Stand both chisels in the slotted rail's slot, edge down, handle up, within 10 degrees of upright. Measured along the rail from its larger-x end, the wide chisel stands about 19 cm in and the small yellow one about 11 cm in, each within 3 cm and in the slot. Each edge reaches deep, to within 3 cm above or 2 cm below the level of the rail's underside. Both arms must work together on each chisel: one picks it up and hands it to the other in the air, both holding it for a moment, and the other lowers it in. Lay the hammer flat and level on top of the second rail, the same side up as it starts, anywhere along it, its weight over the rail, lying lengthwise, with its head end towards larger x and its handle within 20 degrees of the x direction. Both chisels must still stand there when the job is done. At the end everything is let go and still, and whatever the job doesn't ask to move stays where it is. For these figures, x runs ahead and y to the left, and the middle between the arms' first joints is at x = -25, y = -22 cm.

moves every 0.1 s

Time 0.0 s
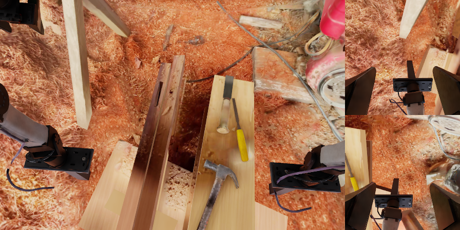C564 R627620358506588547600498491087 L404622376502590544600502492087

R487508494497499500495 L511502496504506502500
R475516488494498500495 L523504491508512504500
R456527478490498500490 L540505484515521508495
R445528470490498500493 L550499481523527510495
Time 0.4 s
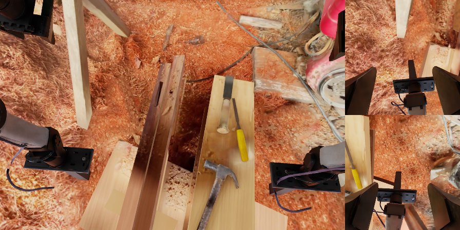C564 R620627356502592539600499496080 L411627373505590544598503482085

R441529465490500499488 L553496482528529511494
R443530465490502499492 L552496487530529511500
R444533467489504499488 L551498492530528511495
R445534469489505499492 L551498494530526510500
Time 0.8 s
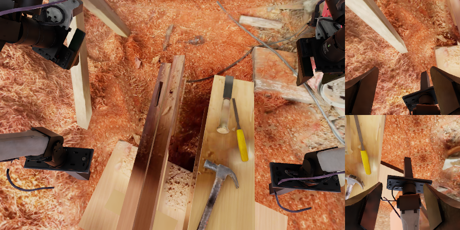C564 R596640343500598522600499507064 L433631361518577561580524445078

R445536470489506499489 L551497495530525509495
R445538470489506499493 L552495494531525508500
R447545473488506499491 L552495494531524507495
R448552475488506499495 L553495493531524506500
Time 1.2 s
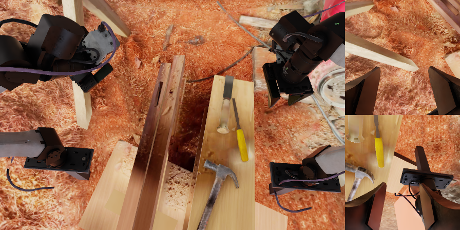C564 R578653333501600509599498510053 L451636355534565568553547429072

R456555480490506500500 L554495492530524505495
R462555483492505501500 L555494491530525504500
R470545489495505502500 L557494490530526504495
R475536492496504503500 L560495488529527504500
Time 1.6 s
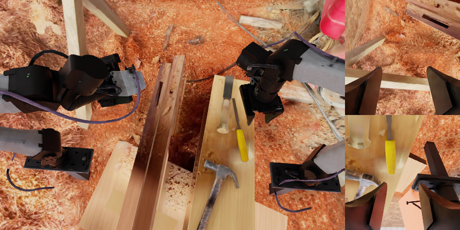C564 R568671328504600501599496509051 L468641348551553568523568430067

R483520495498504503500 L562498487529528504495
R490509496498503502500 L564499484528529504500
R495503496498503501500 L565498483528530503495
R498502494497502500500 L568497480527532502500
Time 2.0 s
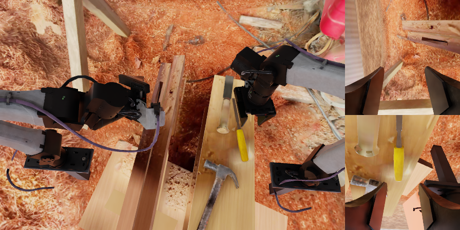C564 R564674329501600502600499507051 L486648343565545561493584446061

R500501493497501499500 L569498477526534502495
R501501492496501499500 L571498474525536503500
R502501493497501498500 L568497473524535502495
R502501494497501498500 L564496472522534501500
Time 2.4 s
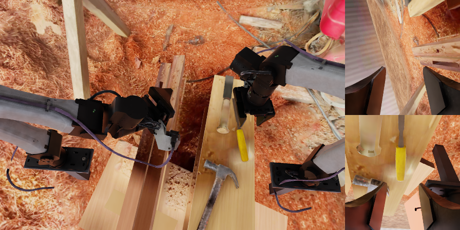C564 R564674328500600501600500506051 L504655338578542547469590471056

R503501494498500498500 L553493475519529499500
R504500495 L545489477515524498500
R504500496 L532483482510517495500
R504499497 L523478487506511493500
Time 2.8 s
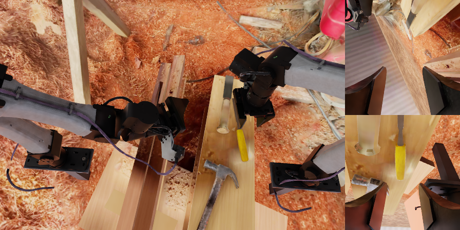C564 R564675327501600500600499506051 L513659334583542536459590489055

R503499498 L517475490503507492500
R502499499 L515477492502505492500
L514479493501504492500
L513480493501504492500
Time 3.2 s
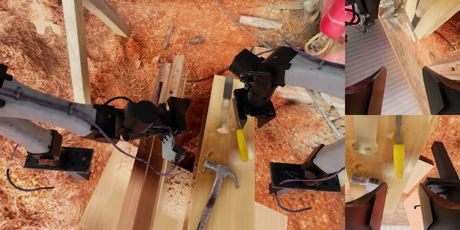C564 R565674327502600499600498506051 L515657333585539534461592492055

L511483494501503494500
L507490496500502496500
L503496498
hold
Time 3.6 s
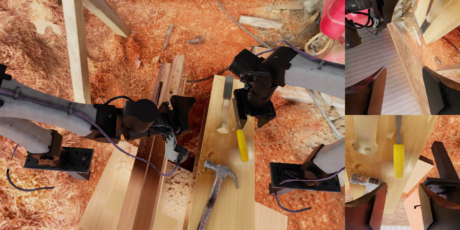C564 R565675327502600499600498506051 L517653331588535532466594493055

L499502500
L499503500
L499503501
L499502500
L499502500
L499502500
L499502501
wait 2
R497514500500501500488
R494529499500501500488
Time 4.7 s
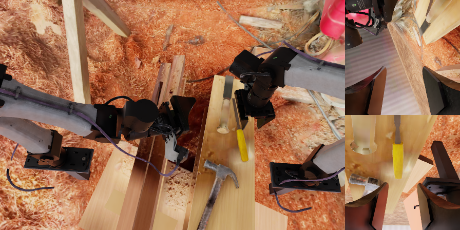C564 R565675327502600499600498506047 L517653331588535532466594493055

R491539500501502501492
R486535504502502502500
R484532509503503503500
R484528510503502504500
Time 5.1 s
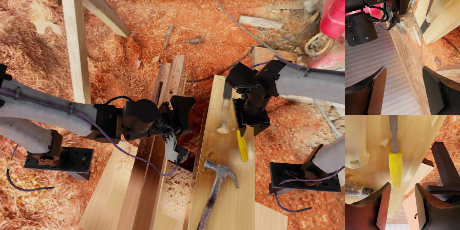C564 R566685324505600497600496506039 L517653331588535532466594493055

R487527509503502504500
R489524508503502503500
R489520507503502503500
R489517507502502503500
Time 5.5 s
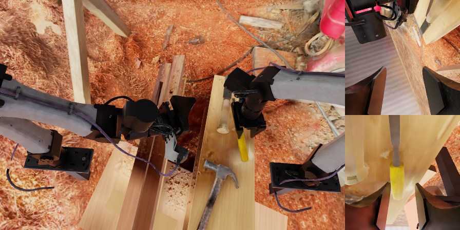C564 R565691325503600498600497505039 L517653331588535532466594493055

R490516506502501502500
R491516506
R492516505
R493516504
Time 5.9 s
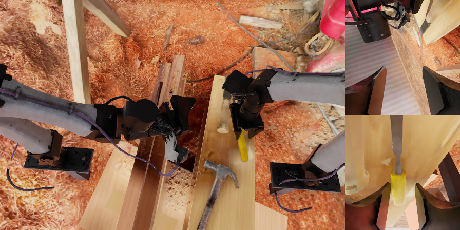C564 R564694325503600498600497505039 L517653331588535532466594493055

R493513504
R493510504
R492508504
R493507504
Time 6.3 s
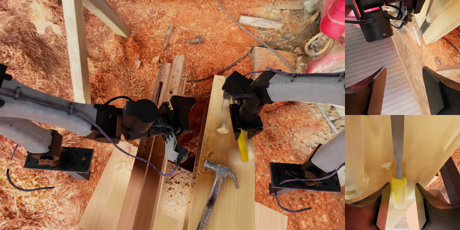C564 R564696325502600499600498505039 L517653331588535532466594493055

R494507503
R494507503
R495505503
R496503502
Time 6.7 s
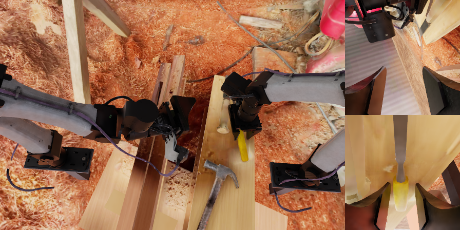C564 R563697326502600499600498505039 L517653331588535532466594493055

R497502502
R497502502
R497502502
R497502501
R498502501
R498502501
R498502501
R498502501
R498502501
R498502501
R498502501
R498502501
R498502501500500500461
R498502501500500500461
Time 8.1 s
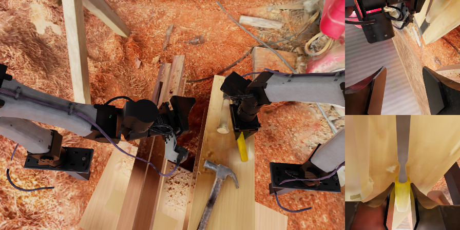C564 R562697326501600499600499504023 L517653331588535532465594493055

R500502502500500500477
R500502502500500500477
R500502501500500500477
R506485502
R511469502
R506445508500499502490
R498422515500497505490
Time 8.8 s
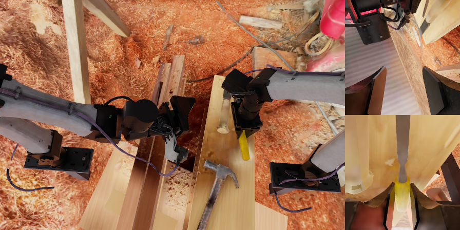C564 R562691327500600499600500504024 L517653331588535532465594493055

R472423526500495511490
R456437527497492513490
R446454524493490514490
R441466523491490513490
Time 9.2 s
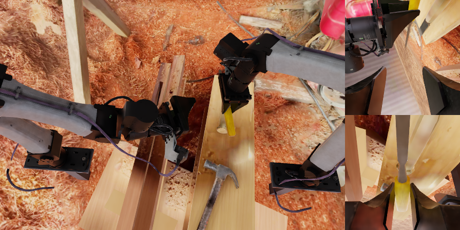C564 R545673341485599502599515509024 L517653331588535532465594493055

R443468521492490514490
R443465519494490515490
R455468511494491513490 L503507502
R465473506494492510490 L506513504
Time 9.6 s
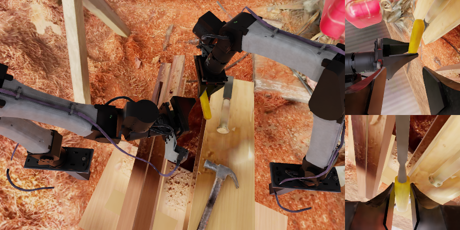C564 R526666351472596499595528514024 L517655331588536532464593493055

R484481497494493506490 L516516507
R495485493495495503490 L525510510
R502487490496496502490 L531500512501500494500
R502487492497496502490 L536487512501500491500
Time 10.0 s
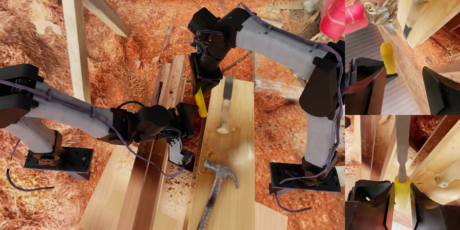C564 R523665351470595495594530515024 L521667333584544531456589492055

R501487494498496502490 L534476510502500489500
R500487494499496502490 L530474508502500489500
R499489496499498503490 L521476506502501490500
R500493497 L515479505502501492500
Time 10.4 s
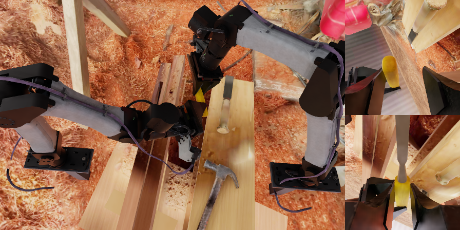C564 R523663351469595494593532517024 L526667335585542531459591492055

R501495498 L512479504502500492500
R501496499 L511479503502500492500
R501496500 L511480503502500493500
R501496501 L511480503502500493500
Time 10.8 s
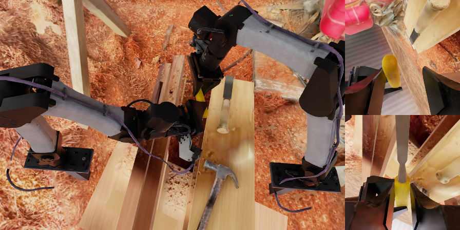C564 R523663350469595492593532517024 L527665335586540531460592492055

R500496501 L510482503501500494500
R500496501 L506487503501500495500
R500496501 L503494502
R501497501
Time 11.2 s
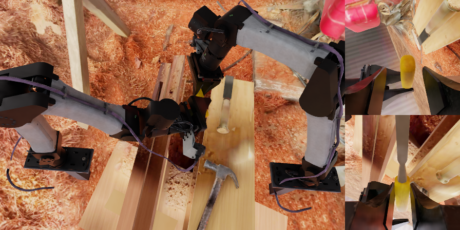C564 R523663350469595492593532517024 L530661336588535532465594493055

R500496501
R500497501
R500497501
R500497501
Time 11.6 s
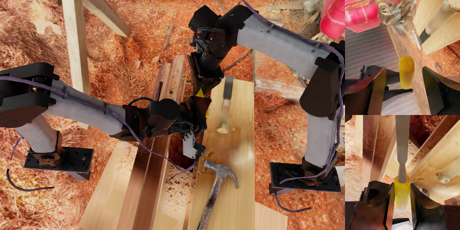C564 R523663350468594492593533517024 L530661336588535531465594493055

R500498501
hold
hold
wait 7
L501501501500500501494
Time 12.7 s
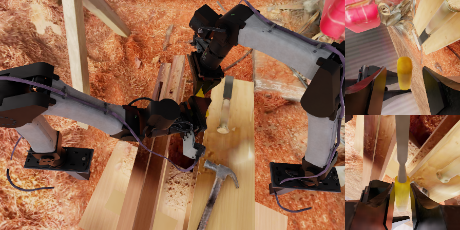C564 R523662350468594492593533517024 L530661336588535531465594493055

L503502501500500501494
L503502501500500501483
L502501501500500500486
L500500501500500500492
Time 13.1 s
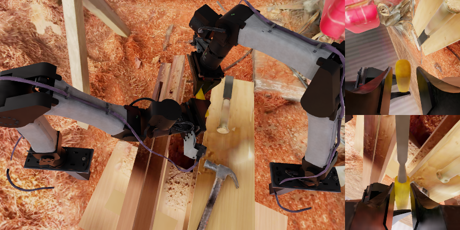C564 R523662350468594492593533517024 L530662336588535531465593493036

hold
hold
hold
L500499500500500500463
L500499500500500500463
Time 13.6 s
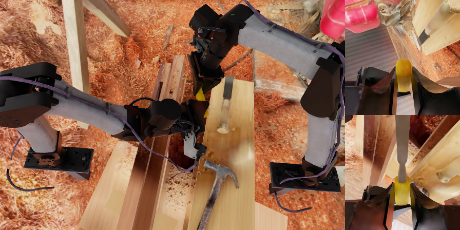C564 R523662350468594493593533517024 L530662336588535531465593493019

L500499500500500500481
L500499500500500500481
L500499500500500500481
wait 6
R501501500500500499539
R500501500500500499539
R500501501500500500533
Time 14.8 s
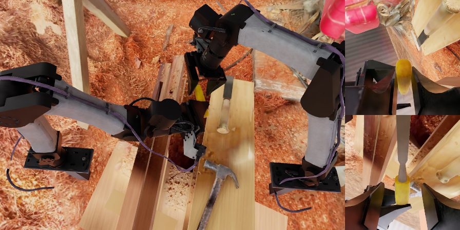C564 R523662350468594493593533517061 L530662336588536531464593493019

hold
L500498501
L500498501
L500498501
R506487500 L500498500
R511473501 L501498500
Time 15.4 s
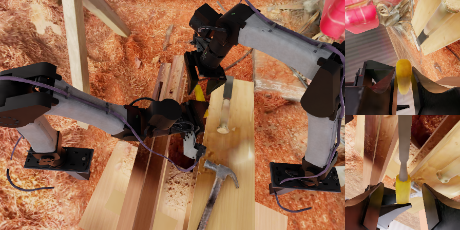C564 R523660350467594494593533518061 L530663336588536531464593493019

R535474504499507493500 L496494506497495494490
R560484505498514485500 L492491512493491489490
R579509504496522477500 L484485521488485481490
R584525501496526474500 L477481528484479475490
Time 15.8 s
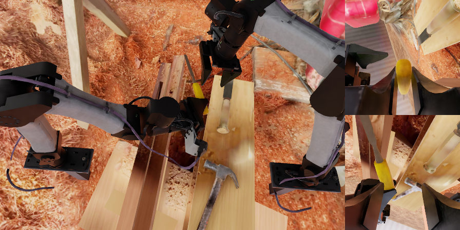C564 R536656354476597498597524505061 L529662339588532535472595485019

R566542497496524475500 L471478532481476471490
R547552498497522478500 L470470533480474467490
R525548501500516484500 L470464534480473464490
R512541504502513489500 L469463534480472463490
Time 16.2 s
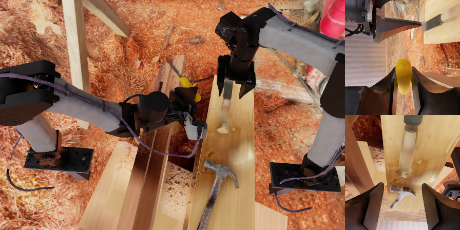C564 R550669352496600496599504487061 L523659347585520549496594467019

R505526506503509493500 L467467534480472463490
R504518504502506495500 L465471534479473464490
R505514501500503496500 L464475534479473464490
R506513498498502496500 L464477534479473465490
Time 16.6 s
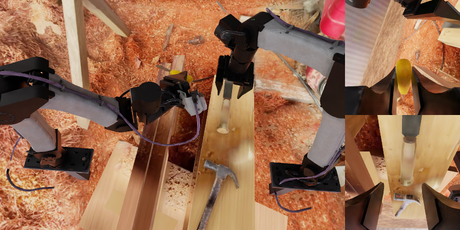C564 R550673355497600501598503480061 L515651359572506569538580453019

R506512496497502496500 L464480534479473465490
R507512495497501496500 L465482535479474465490
R506511496497501496500 L467482536480473464490
R504508497498500497500 L469483537480474464490
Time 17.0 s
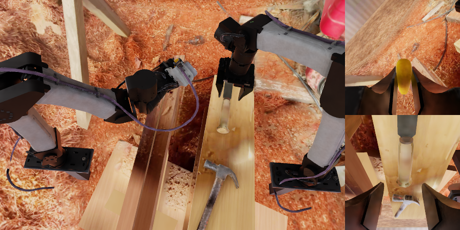C564 R551675354500600500598500479061 L506647371552502585571554455019

R502505499 L469489536480474465490
R501502499 L468494536479475467490
L470498533480476469490
L472500530481478472490
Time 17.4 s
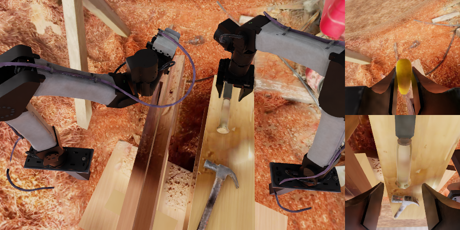C564 R552675354501600499598499479061 L499645384531506595593521469019

L477501522484482477490
L480502516487485481490
L486502507491490488490
L490501501494493492490
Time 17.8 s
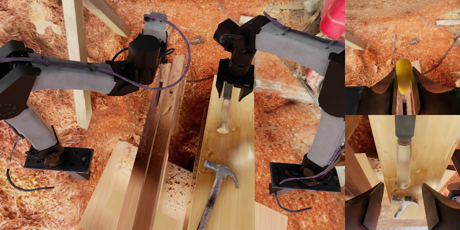C564 R552676354501600499598499479061 L495646390520513597598503479019

L492499498497496496490
L493496498499496497490
L493494498500497497490
L493494498500497497490
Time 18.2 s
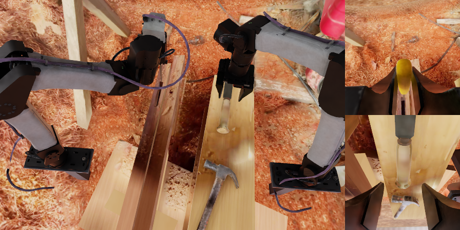C564 R552676354501600499598499479061 L494647390519515597598500481019

L494494498500497498490
L495496499
L497499499
hold
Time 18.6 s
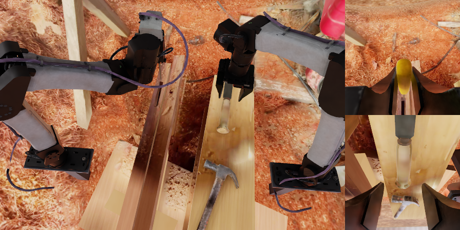C564 R552676354501600499598499479061 L493645390517514598599498483019

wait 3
L500505497
L498510495
L498512496
L498515496
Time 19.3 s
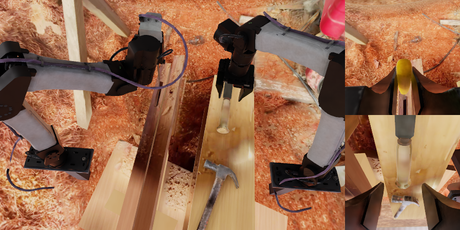C564 R552676354501600499598499479061 L492647389516515598599499484019

L500513497
L501512498
L502514498
L502516498
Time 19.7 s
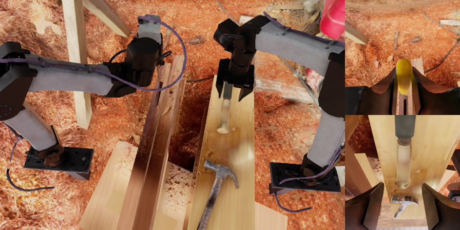C564 R552676354501600499598499479061 L491648389516515598599499484019

L502518498
L503520498
L503522499
L504524499
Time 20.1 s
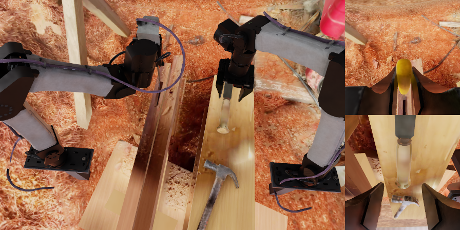C564 R552676354501600499598499479061 L491649389516513598599497484019

L504524499
L503522498
L503519498
L503518498
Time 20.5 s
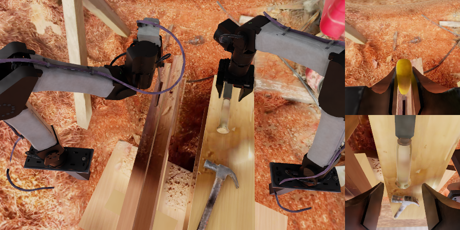C564 R552676354501600499598499479061 L491650389516513598599497484019

L503518498
L503519498
L502516498
L502510498
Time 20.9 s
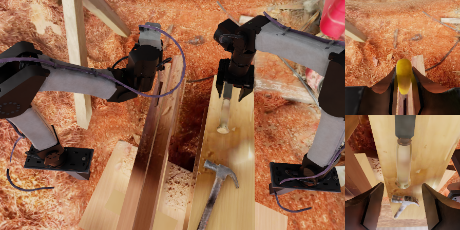C564 R552676354501600499598499479061 L491654389516515598599498484019

L502502499
hold
hold
R501515502 L501507502
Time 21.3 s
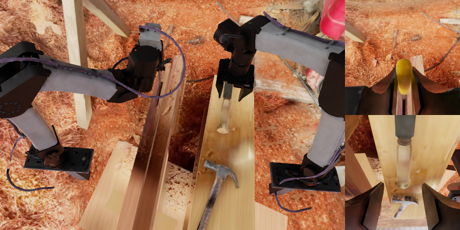C564 R552676354501600499598499479061 L492654389516514598599498484019

R502529506 L501513503
R502542508500501500500 L501518505
R501545508 L501521507
R499539510502501502500 L501519508
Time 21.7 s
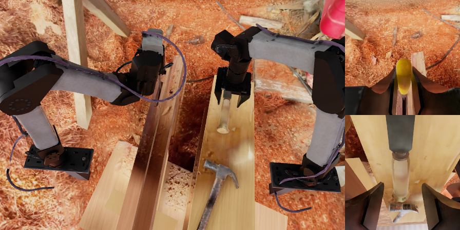C564 R553687353504600495598495479061 L492661389516515598599499484019

R498529511504500503500 L501514508
R497522510504500503500 L501513507
R498519508503500503500 L500511507
R499517507503500502500 L499511506
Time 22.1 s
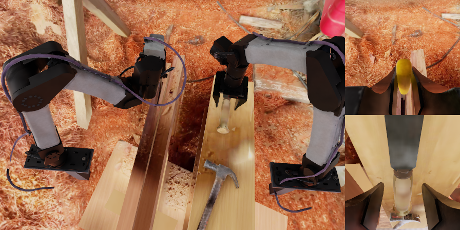C564 R552693354503600497598497479061 L493666390516515598599498484019

R500514505 L499509506
R500509505 L499507505
R500506504 L499506505
R501505504 L498507505
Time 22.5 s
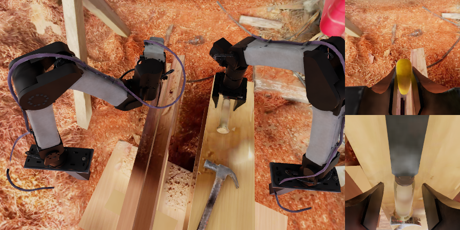C564 R552695355502600498598498479061 L493668390516514598599498484019

R501505503 L498508505
R502505502 L498509505
R502504502 L498507505
R502502502 L498506505
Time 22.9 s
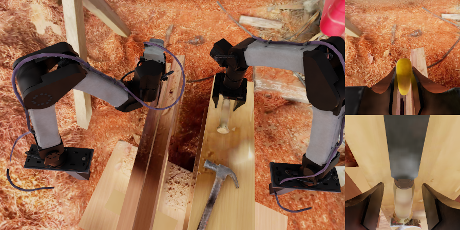C564 R552696355501600498598498479061 L493670390516513598599497484019

R501501502 L498506504
L498507504
L498507504
L498507504
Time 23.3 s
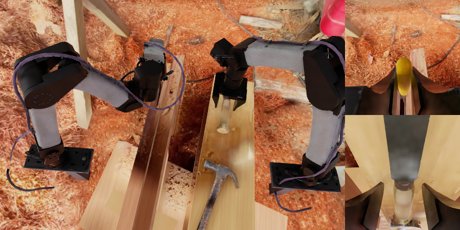C564 R552696356501600499598499478061 L493669390516513598599497484019

L498506503
L497506502
L498506501498501502490
L498506500498501503490
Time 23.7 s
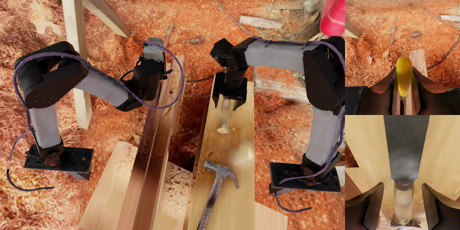C564 R552696356501600499598499479061 L493669391517512598599496484019

L498506500499500503490
L498506499499500503490
L498506499499500503490
L498506499
L498505499
L498505499
L498505499
L498505499
L498504500
L498502501
L498501501
L498500502
L498500502
L498499502
L498499502
L498499502
L498499502
L498499502
L498499502
L498499502
L498499501
L498499501
L498499501
L498499501
L498499501
L498496501
L497494501500500501490
L496494501
